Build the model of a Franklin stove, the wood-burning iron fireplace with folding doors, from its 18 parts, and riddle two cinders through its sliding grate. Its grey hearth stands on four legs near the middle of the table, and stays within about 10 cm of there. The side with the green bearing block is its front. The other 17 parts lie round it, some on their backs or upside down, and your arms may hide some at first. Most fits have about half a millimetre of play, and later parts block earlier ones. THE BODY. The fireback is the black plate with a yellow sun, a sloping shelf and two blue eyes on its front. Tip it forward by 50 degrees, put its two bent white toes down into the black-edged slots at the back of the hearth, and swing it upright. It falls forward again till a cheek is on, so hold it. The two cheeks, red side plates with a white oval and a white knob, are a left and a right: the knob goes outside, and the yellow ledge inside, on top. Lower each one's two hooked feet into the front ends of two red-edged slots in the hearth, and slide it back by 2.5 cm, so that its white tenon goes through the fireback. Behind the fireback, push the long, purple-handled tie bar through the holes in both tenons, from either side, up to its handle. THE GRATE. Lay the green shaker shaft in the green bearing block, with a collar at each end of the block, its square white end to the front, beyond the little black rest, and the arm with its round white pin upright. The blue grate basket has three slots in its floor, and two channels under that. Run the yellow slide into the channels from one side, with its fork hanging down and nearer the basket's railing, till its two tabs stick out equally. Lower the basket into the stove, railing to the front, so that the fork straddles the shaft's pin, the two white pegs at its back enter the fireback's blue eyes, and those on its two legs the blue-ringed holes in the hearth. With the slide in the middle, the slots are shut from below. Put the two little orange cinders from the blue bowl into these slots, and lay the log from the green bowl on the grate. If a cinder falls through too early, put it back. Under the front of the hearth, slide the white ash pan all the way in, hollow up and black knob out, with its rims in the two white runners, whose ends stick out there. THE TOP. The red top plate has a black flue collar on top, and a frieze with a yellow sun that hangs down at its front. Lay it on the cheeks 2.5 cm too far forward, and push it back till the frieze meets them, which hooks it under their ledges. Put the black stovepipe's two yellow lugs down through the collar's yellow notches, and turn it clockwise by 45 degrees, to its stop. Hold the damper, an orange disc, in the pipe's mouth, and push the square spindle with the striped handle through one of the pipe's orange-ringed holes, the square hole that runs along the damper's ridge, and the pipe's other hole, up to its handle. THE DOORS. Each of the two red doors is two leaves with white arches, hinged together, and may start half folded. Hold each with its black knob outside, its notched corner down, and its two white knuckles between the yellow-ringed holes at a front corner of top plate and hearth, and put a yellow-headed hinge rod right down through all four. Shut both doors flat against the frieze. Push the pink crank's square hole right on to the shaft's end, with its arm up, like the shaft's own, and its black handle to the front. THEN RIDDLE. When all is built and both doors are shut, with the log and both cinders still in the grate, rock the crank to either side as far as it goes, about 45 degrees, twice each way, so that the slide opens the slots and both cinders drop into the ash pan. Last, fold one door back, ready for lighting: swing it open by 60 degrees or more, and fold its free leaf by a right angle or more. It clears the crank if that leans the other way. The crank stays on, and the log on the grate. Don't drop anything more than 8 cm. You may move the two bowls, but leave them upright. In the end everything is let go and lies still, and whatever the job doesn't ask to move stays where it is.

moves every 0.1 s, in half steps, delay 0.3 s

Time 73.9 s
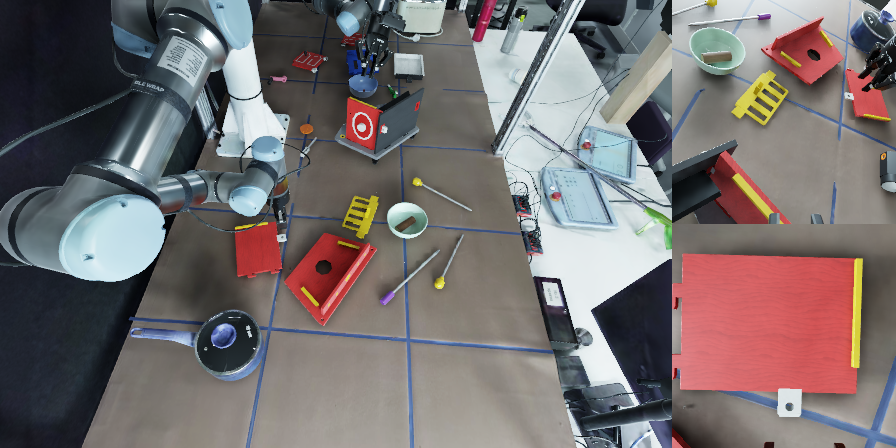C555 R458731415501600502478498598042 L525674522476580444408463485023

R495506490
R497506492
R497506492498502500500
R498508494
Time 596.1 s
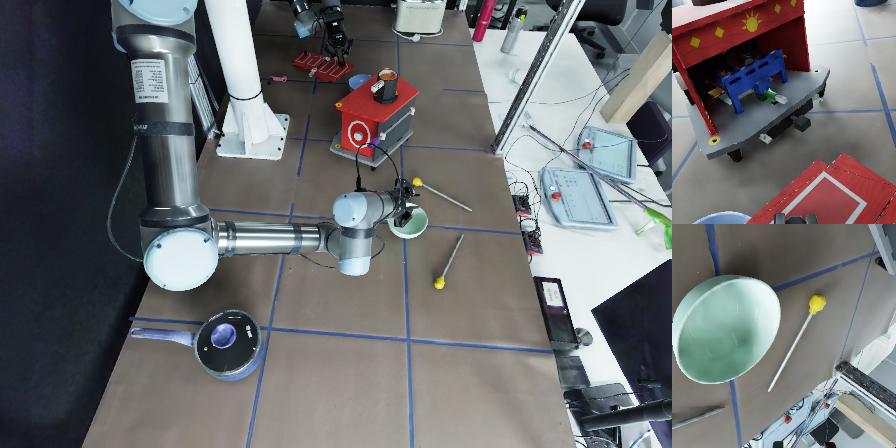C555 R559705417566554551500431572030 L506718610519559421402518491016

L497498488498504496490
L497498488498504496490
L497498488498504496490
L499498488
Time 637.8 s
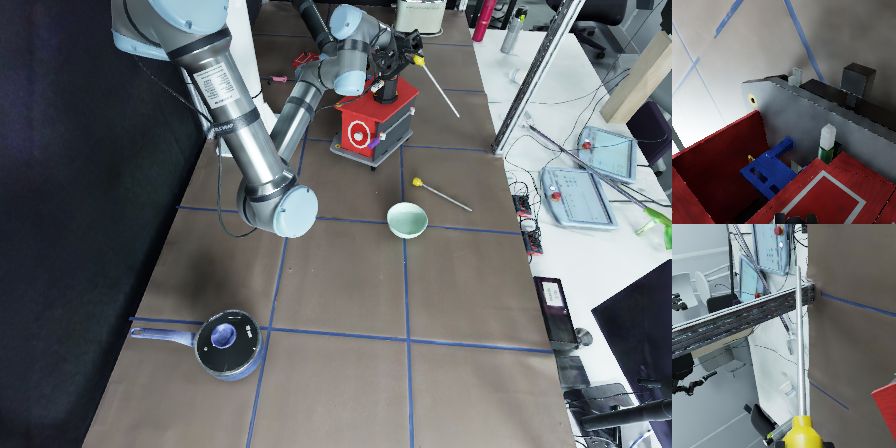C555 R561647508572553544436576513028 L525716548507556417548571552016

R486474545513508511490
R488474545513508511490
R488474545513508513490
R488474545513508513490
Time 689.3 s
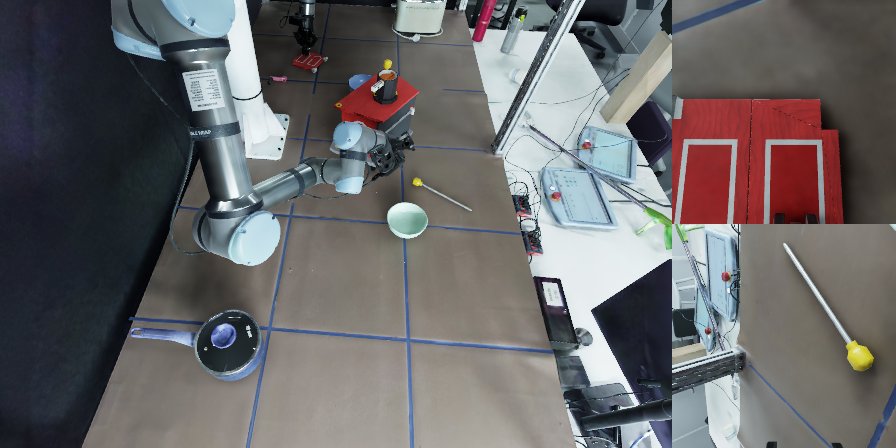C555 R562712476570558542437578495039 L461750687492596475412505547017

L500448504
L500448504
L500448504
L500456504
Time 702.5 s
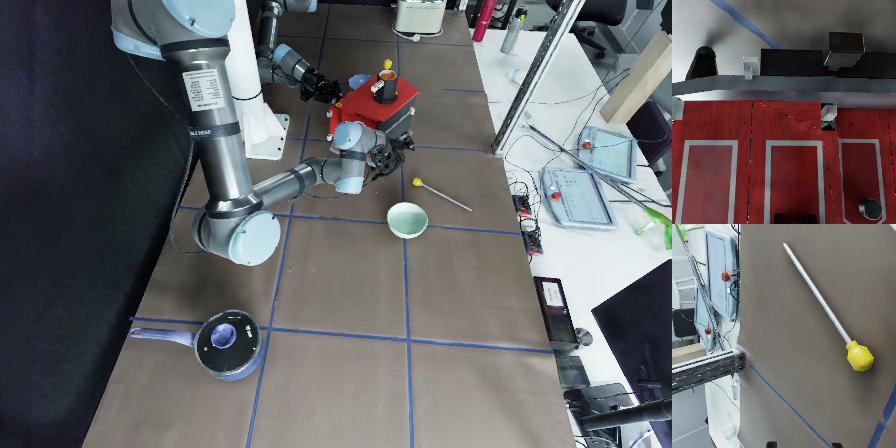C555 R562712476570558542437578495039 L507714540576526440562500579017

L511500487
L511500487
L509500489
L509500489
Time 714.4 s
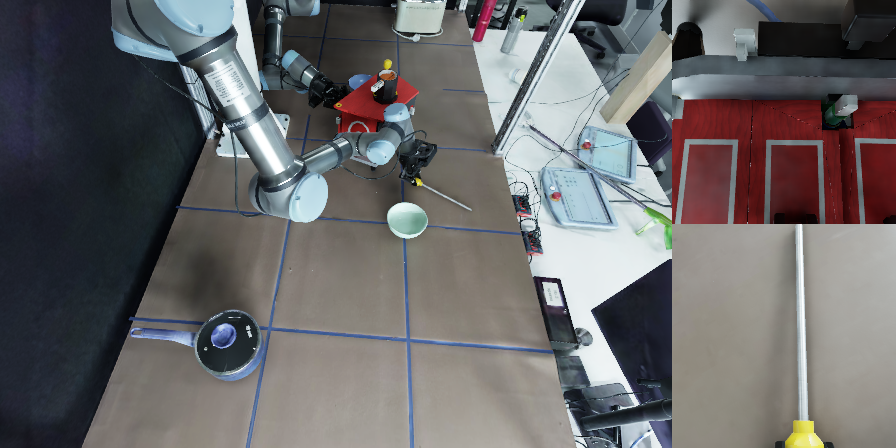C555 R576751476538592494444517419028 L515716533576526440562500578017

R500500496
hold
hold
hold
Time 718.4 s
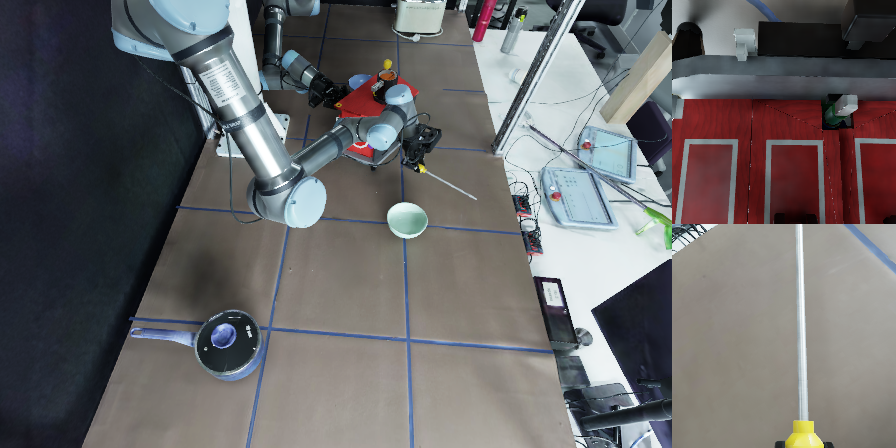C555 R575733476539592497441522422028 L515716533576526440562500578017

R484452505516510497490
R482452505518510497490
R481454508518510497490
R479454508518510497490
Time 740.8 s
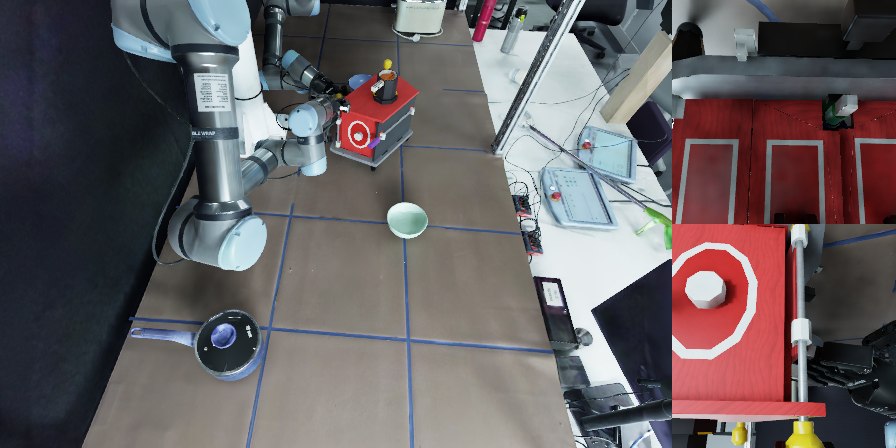C555 R502686511532539586406500535028 L515716533576526440562500578017

hold
hold
hold
hold
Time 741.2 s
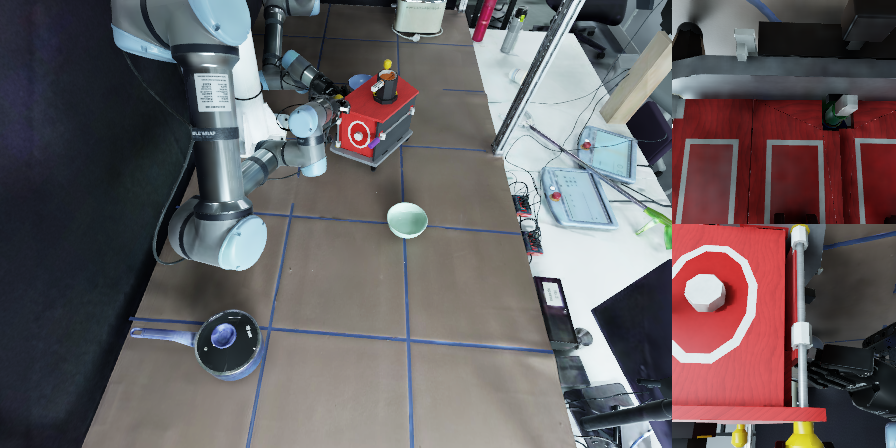C555 R502687511532539586406500535028 L515716533576526440562500578017

R500502500500500500514
R500502500500500500512 L500502500498502500490
R500502500500500500512 L504502498498506500490
R500502500500500500512 L506502498498508500490
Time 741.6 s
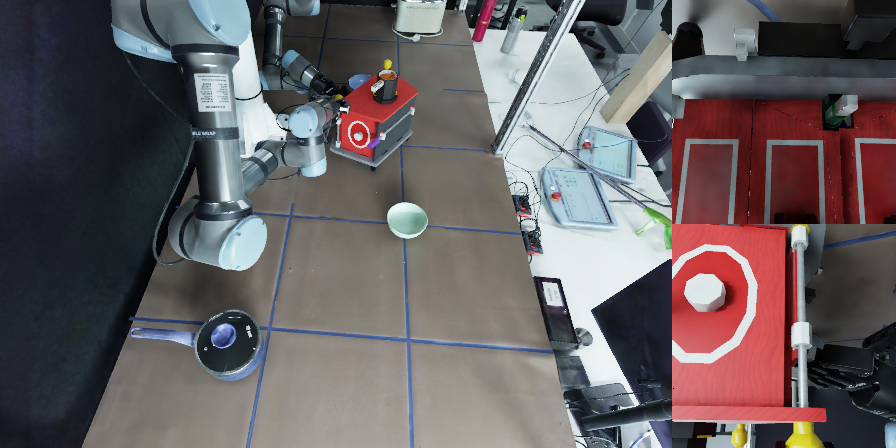C555 R502687512532539586406500535028 L515716533576526440562500578017

R498498494500500500510 L508502495498510500490
R495492486 L510500495500510500490
R490488479 L508502497500508500490
R488482475 L506502498
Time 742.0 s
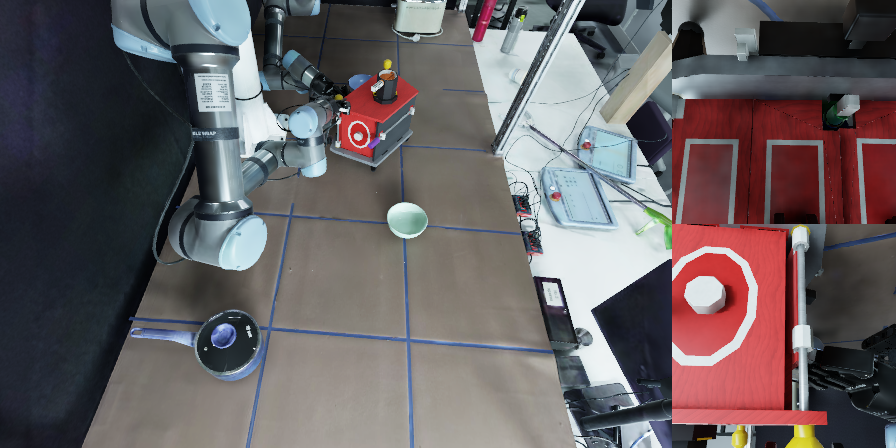C555 R502688511532539586406500535040 L515716533574525438564501577017

R488480473
R490480473
R490480475
R492482477
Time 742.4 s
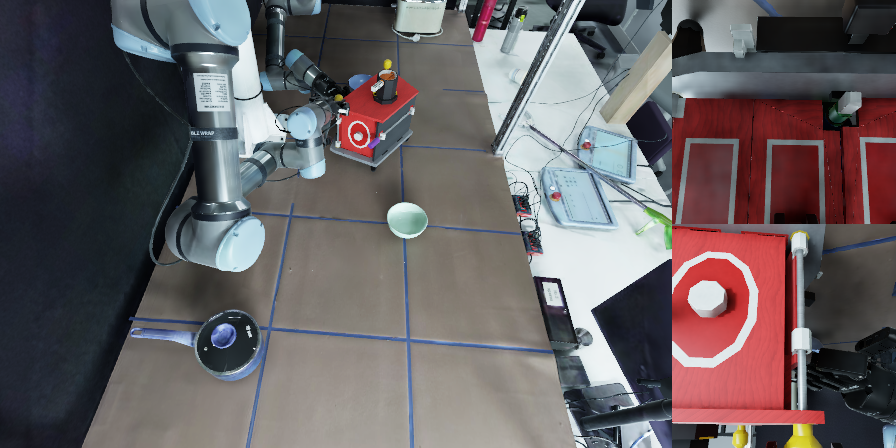C555 R501687509532539586406500535039 L516716532572525436566501575017

R492482479 L500502502
R492484481
R493484483
R495486484
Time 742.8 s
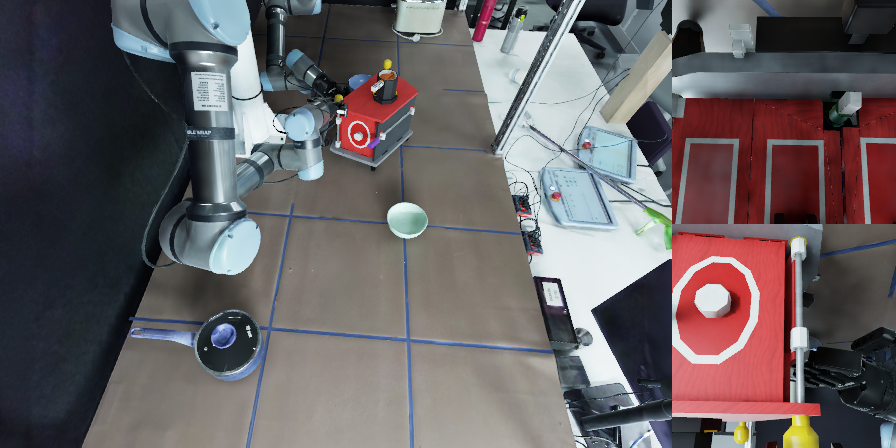C555 R500686506532539586406500535039 L516716532572525435567501575017

R495486484
R495488486
R495488488
R497488488
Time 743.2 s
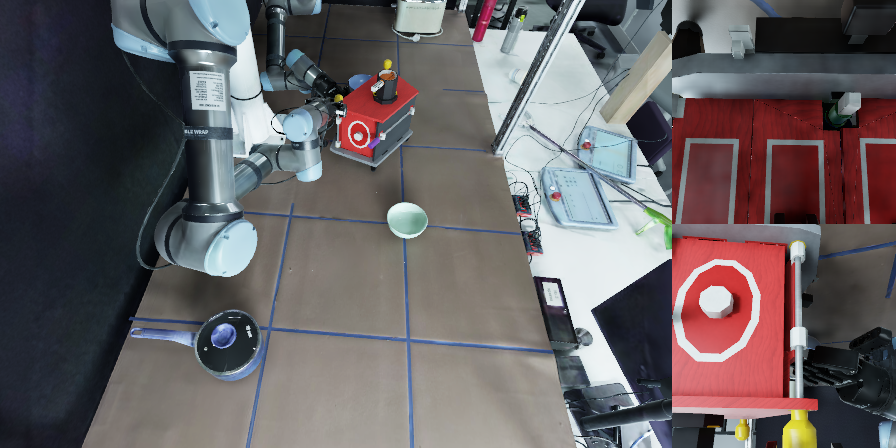C555 R499685504532539586406500535039 L516716532572525435567501574017

R497490490
R497490490
R497490492
R497490492 L500502498
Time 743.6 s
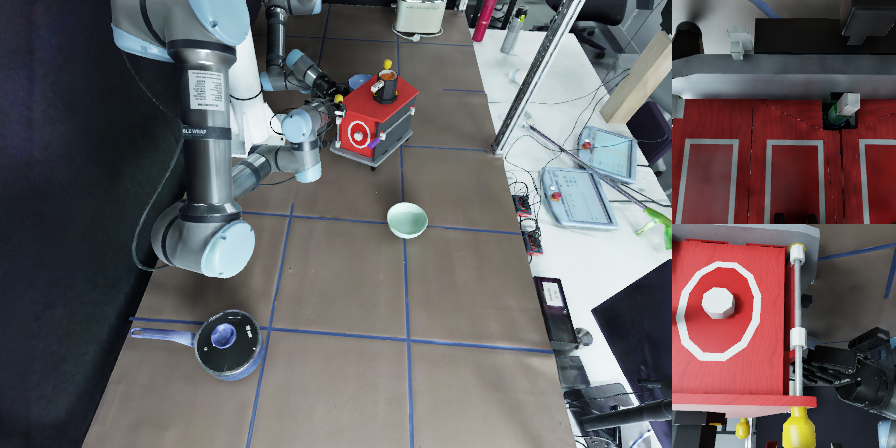C555 R499684503532539586406500535039 L516716532572525435567501575017

R497490492
R498490494
R498490494
R498490494
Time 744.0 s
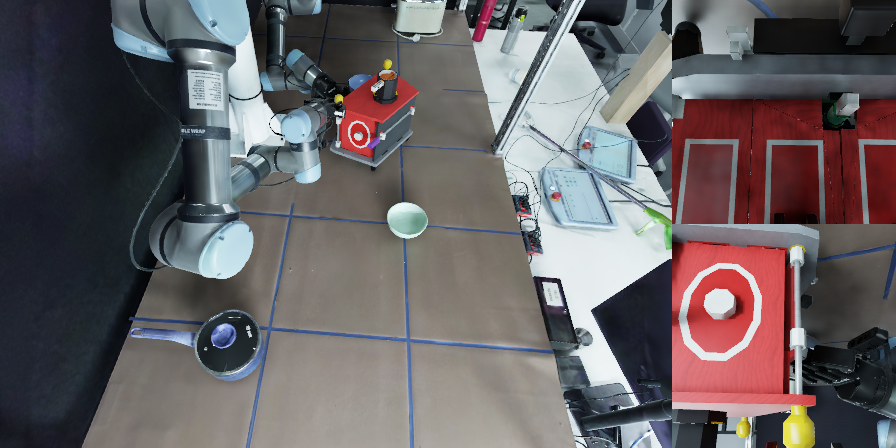C555 R498684502532539586406500535039 L516716533572525435567501575017

R496488494
R496488494
R496488494
R496490496
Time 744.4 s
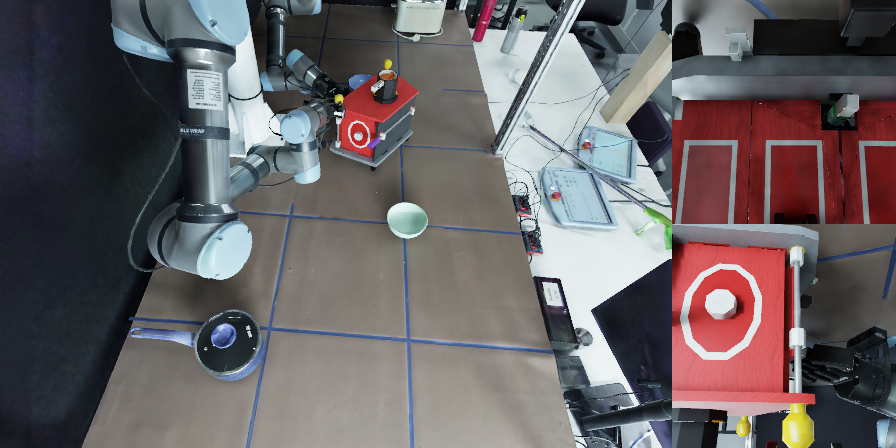C555 R498683501532539586406500535039 L516716532572525436566501575017

R498492496
R498492498
R500494500
R500494500
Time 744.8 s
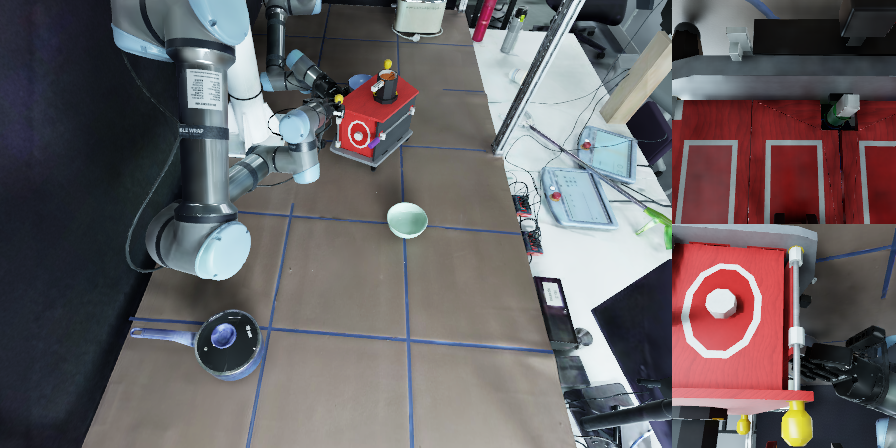C555 R498682501532539586406500535039 L516716532572525436566501575017

R500494500
R500496500
hold
hold
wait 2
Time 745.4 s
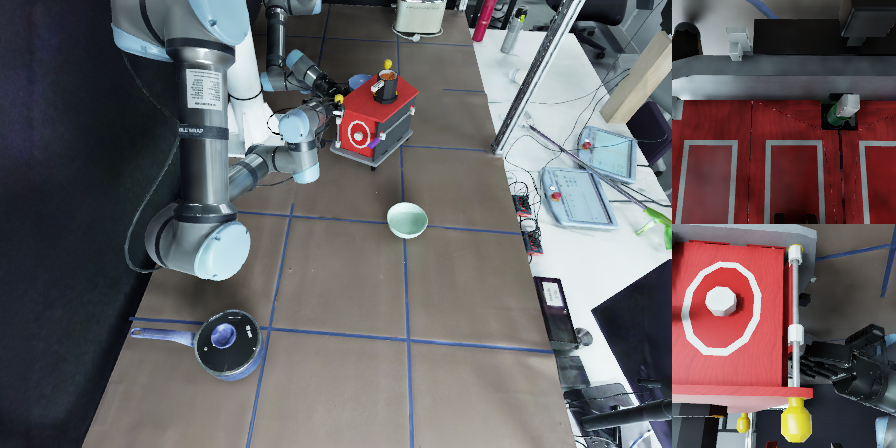C555 R497682500532539586406500535039 L516716532572525436566501575017

hold
L498500500500500500525
L498500500500500500525
L498500500500500500525
L498500500500500500525
L498498500500500500518
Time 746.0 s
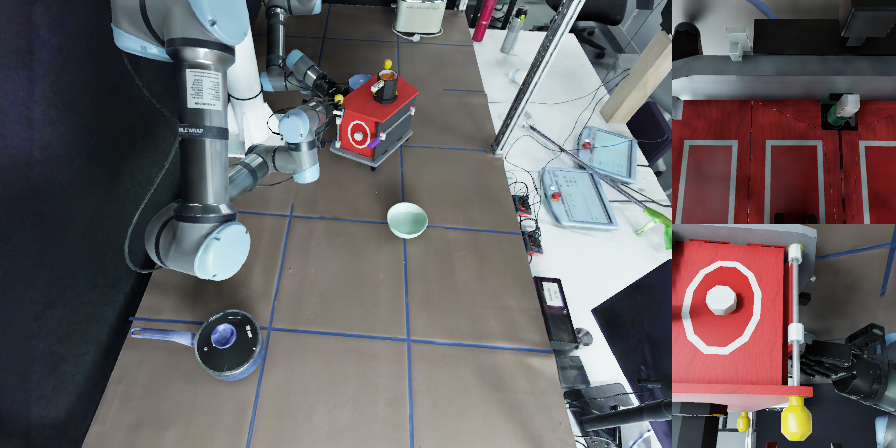C555 R497681500532539586406500535039 L516716532572525436566501575017

hold
hold
hold
hold
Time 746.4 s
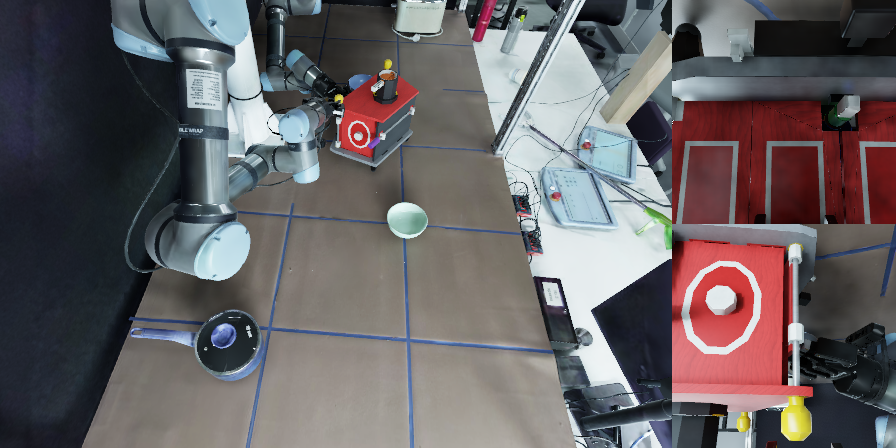C555 R497681500532539586406500535039 L516716532572525436567501575042

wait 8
L493498507
L483496515
L476492522
L474490524
L470488527
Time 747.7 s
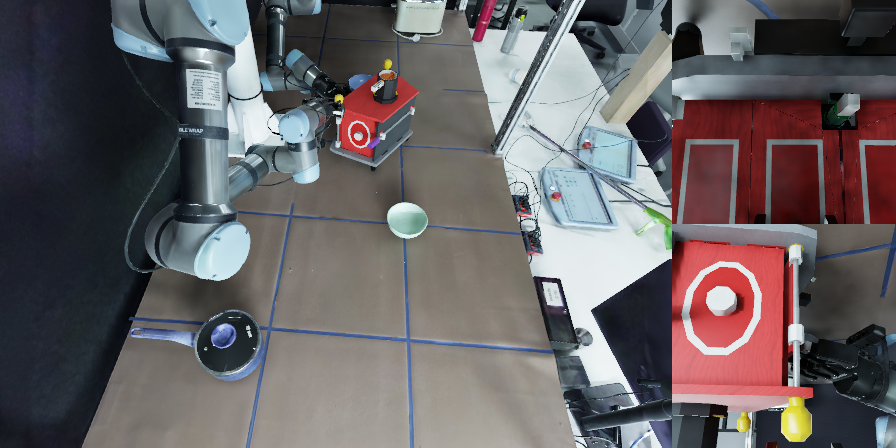C555 R497682500532539586406500535039 L516716533572525436566501575042

L468488529498500502500
L466488529
L466488531498500504500
L464488531497500510500
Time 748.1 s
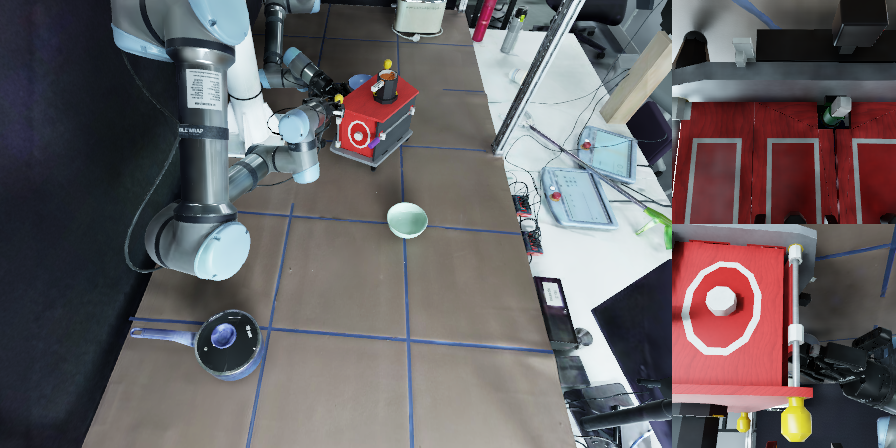C555 R497682500532539586406500535039 L513715535572525436566501575042

L465490533497500516500
L463490533496500520500
L463492533496500524500
L463492533496498526500
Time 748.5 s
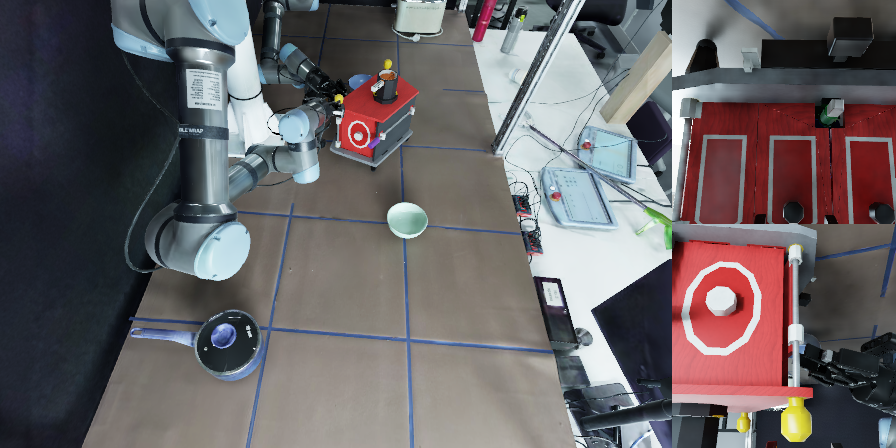C555 R497682500532539586406500535039 L509714539572526435566502575042

L463494533496496528500
L463496533496496528500
L465496533496496528500
L465498533496494528500
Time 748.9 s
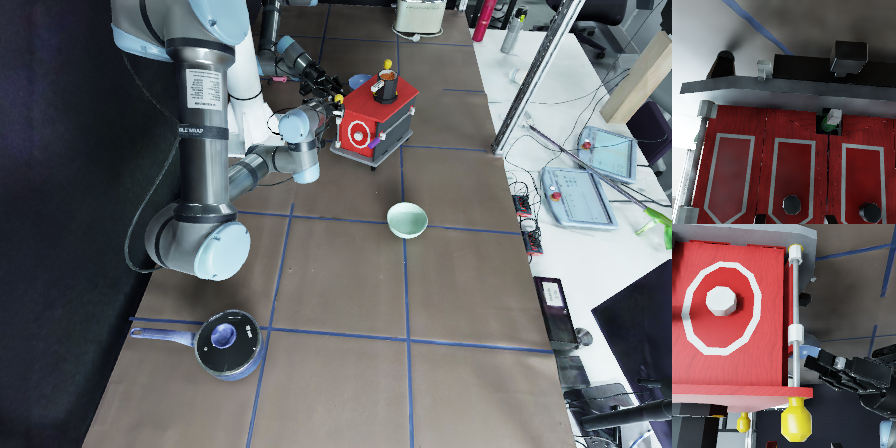C555 R497682500532539586406500535039 L505713543569531435566509575042

L465500535496494528500
L463500535496492528500
L463500535496492528500
L463502535496492528500
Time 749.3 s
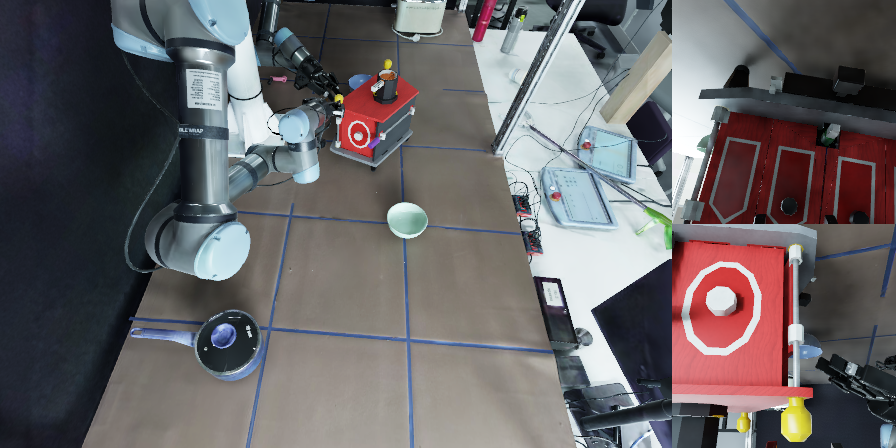C555 R497682500532539586406500535039 L500713547566539436563519576042

L463502535496490528500
L463504535496490528500
L465504535496490526500
L465506535498488526500
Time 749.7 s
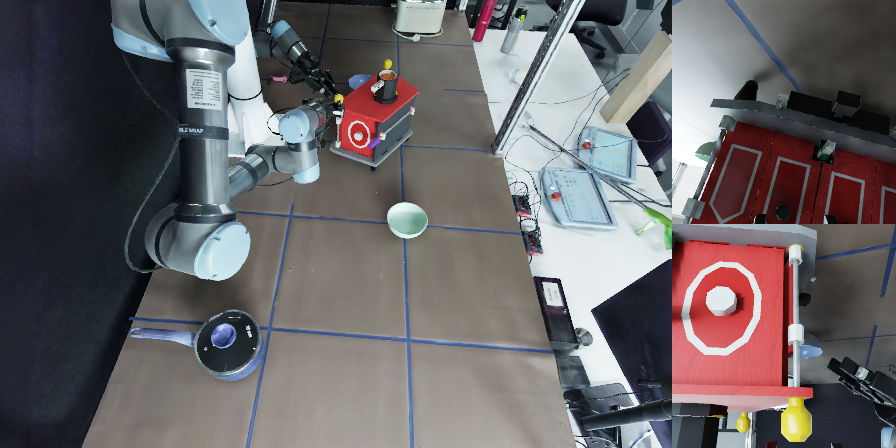C555 R497682500532539586406500535039 L496713551563546437557527577042

L465506533498488526500
L465506533498486526500
L465508533498486526500
L463508535498486524500
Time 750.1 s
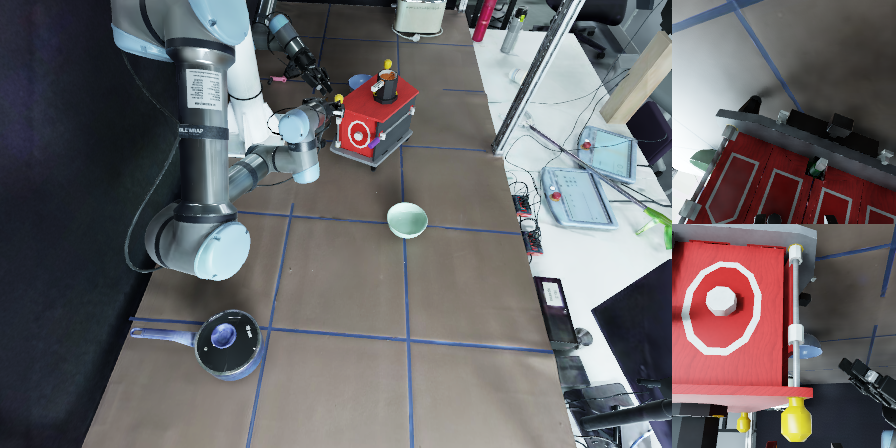C555 R497682500532539586406500535039 L492713556560552440550534579042

L463510535500484524500
L463510535500484524500
L465510535500484524500
L465510535500484524500
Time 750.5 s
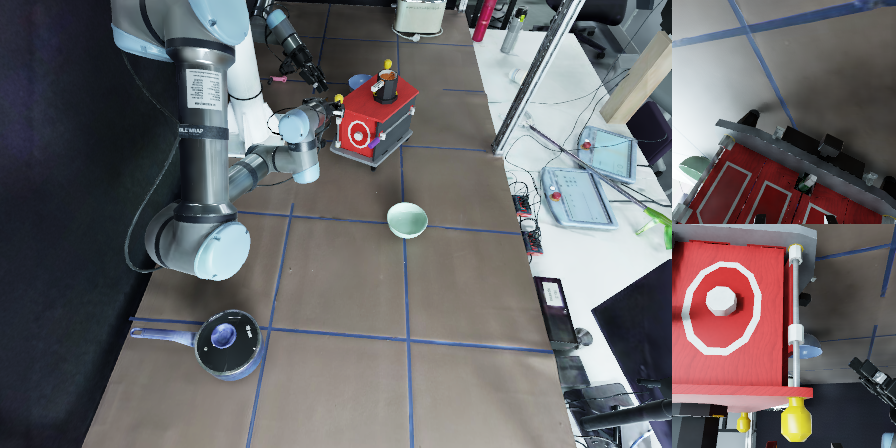C555 R497682500532539586406500535039 L488714559558557442543539582042

L465510533500482524500
L463512533500482524500
L465512533502482522500
L463512533502482522500
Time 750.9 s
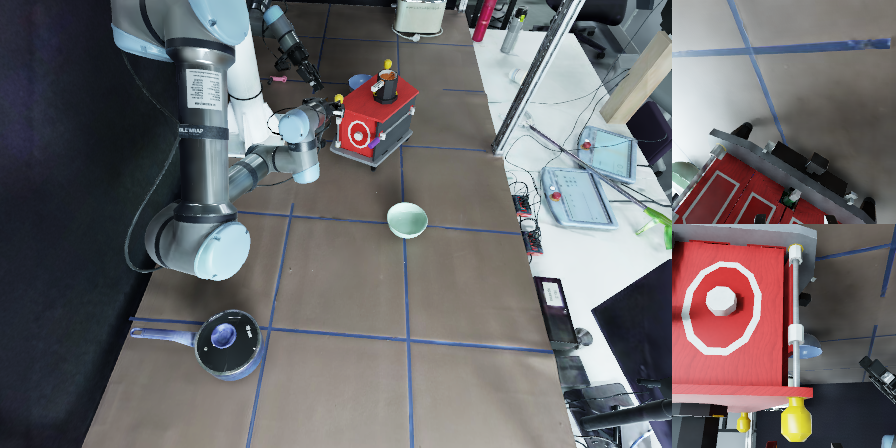C555 R497682500532539586406500535039 L483716564556564446532543584042

L463512533502482522500
L463512533502480522500
L465512533502480520500
L465514533504480520500
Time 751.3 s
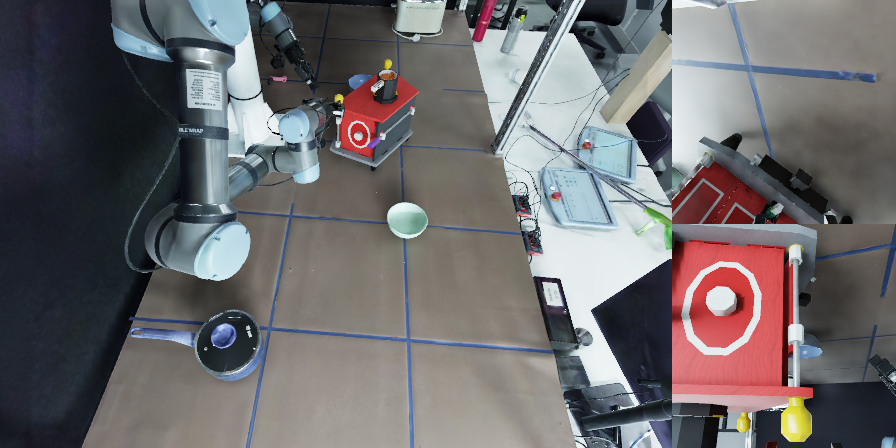C555 R497682500532539586406500535039 L479717568553569451522545587042

L465514533504480520500
L463514533504480520500
L463514533504480520500
L463514533504480520500
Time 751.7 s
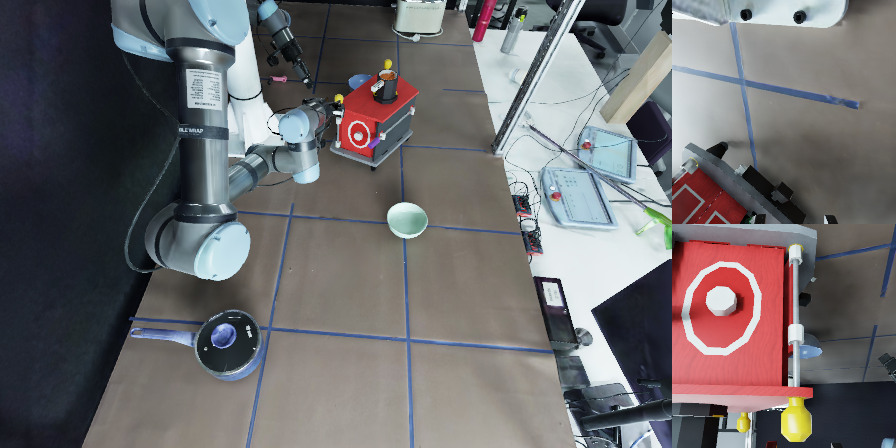C555 R497682500532539586406500535039 L475719572551574456510546588042

L462514531506478520500
L462514531506478520500
L462514531505478518500
L462514531505478518500
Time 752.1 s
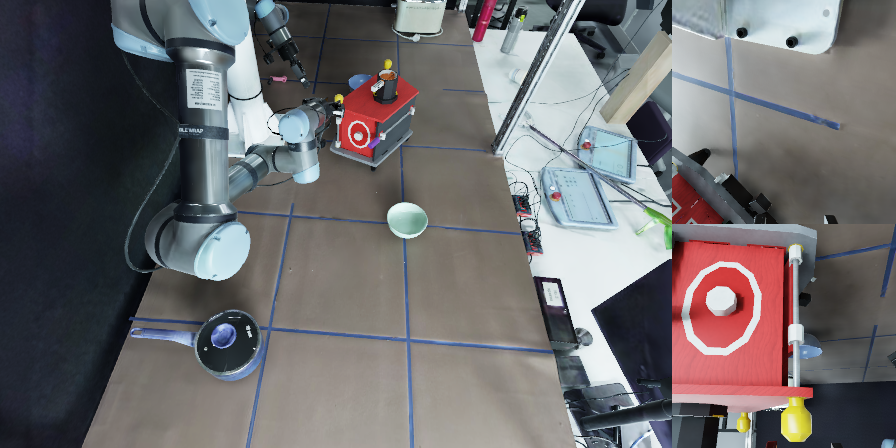C555 R497682500532539586406500535039 L470720576548579461499545589042

L463514533505478518500
L463514533505478518500
L463512533507478517500
L462512531507476515500
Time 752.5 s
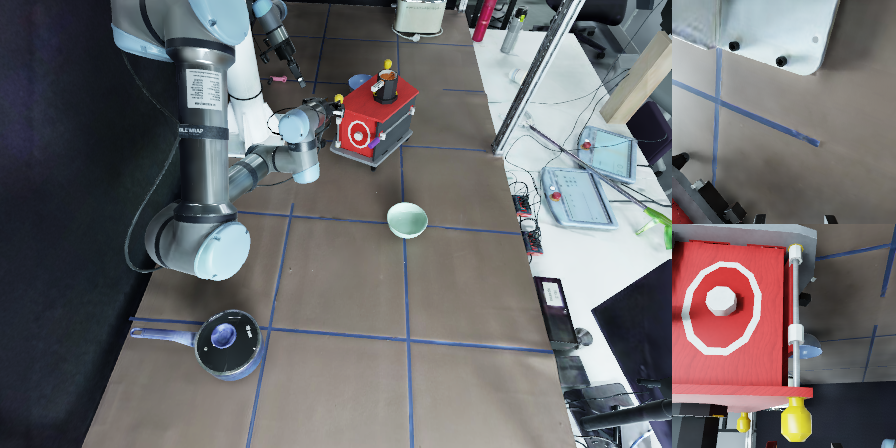C555 R497682500532539586406500535039 L466722579545583467488542590042

L462512531507476515500
L462512531507476515500
L462512529507476515500
L460512529507476515500
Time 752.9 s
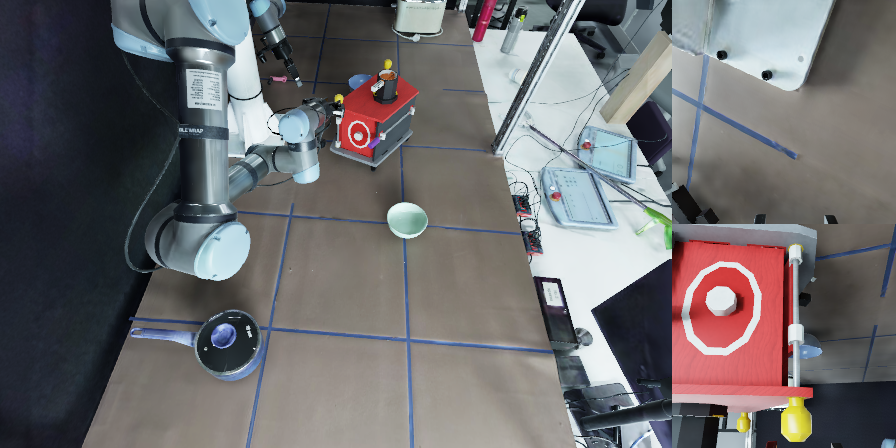C555 R497682500532539586406500535039 L461724584542587474476538589042

L460512529509476513500
L460512529509476513500
L460510529509476513500
L460510529509476513500
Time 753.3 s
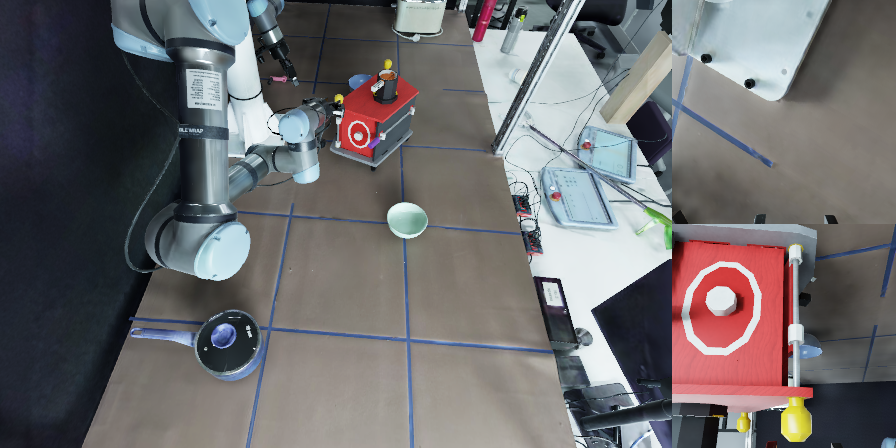C555 R497682500532539586406500535039 L457726587538590481465533588042

L460510529509476511500
L460510529509476511500
L460510529509476511500
L460508529509476511500
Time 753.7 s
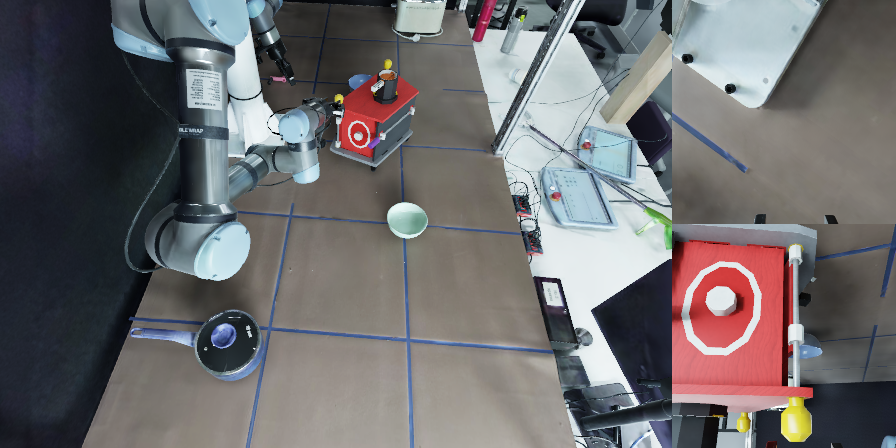C555 R497682500532539586406500535039 L452727591535593488455528585042

L460508529511474509500
L460508529511474509500
L460508529511474509500
L460508529511474509500
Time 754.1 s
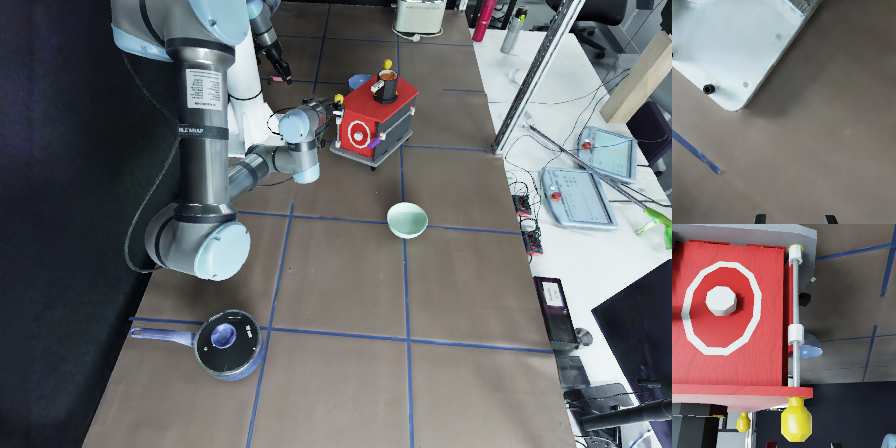C555 R497682500532539586406500535039 L448729595532595495446522581042

L460508531511476507500
L460508531513476507500
L460506531513476507500
L460506529512474505500
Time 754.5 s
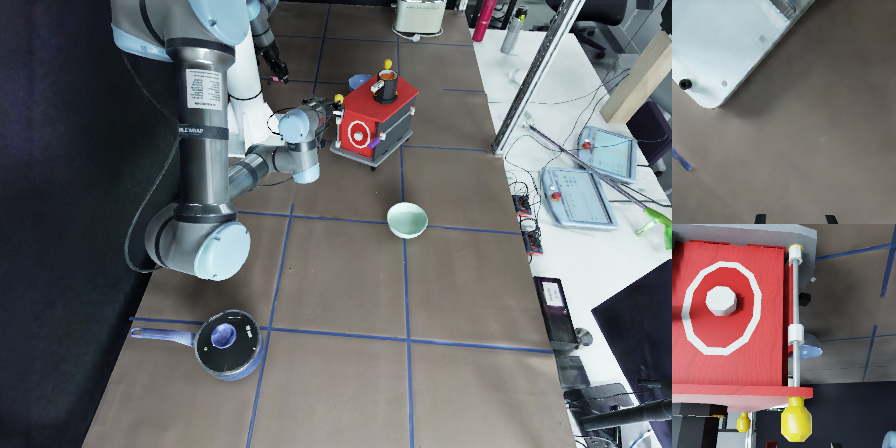C555 R497682500532539586406500535039 L444730598529596502438517576042

L460506529512474505500
L460506529512474503500
L462506531512476503500
L462506531512476503500
